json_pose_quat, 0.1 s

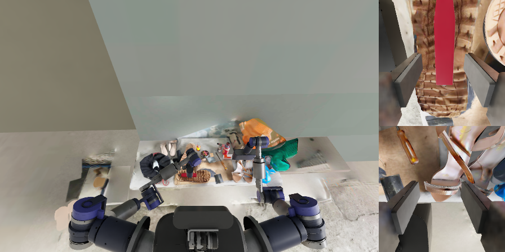R 508 -365 184, 8 0 -100, 2 -100 1, 45. L 460 22 102, 0 0 -100, 100 -2 0, 44. Camera -108 40 1339, 65 -1 -76, -1 -100 1
{"right": {"position": [0.508, -0.365, 0.184], "rotation": [0.003, 0.999, 0.011, 0.039], "gripper": 0.045}, "left": {"position": [0.460, 0.022, 0.102], "rotation": [0.001, 0.713, 0.701, 0.000], "gripper": 0.044}}

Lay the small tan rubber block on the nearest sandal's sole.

{"right": {"position": [0.546, -0.315, 0.175], "rotation": [-0.002, 0.998, 0.024, 0.057], "gripper": 0.043}, "left": {"position": [0.455, 0.046, 0.141], "rotation": [0.003, 0.713, 0.702, 0.000], "gripper": 0.042}}
